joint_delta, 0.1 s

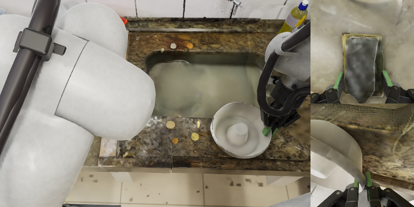R joints 4 11 -17 -143 13 120 -26, 308 -324 54, -50 26 -83, 0 -95 -30, 11. L joints 120 -32 -129 -140 -21 147 -113, 431 306 9, -16 26 -95, 84 54 0, 69. Camera -20 11 875, 46 4 -89, 3 -100 -2

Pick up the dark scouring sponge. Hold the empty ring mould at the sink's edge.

R500491499504497488505489 L468518536497519481492460
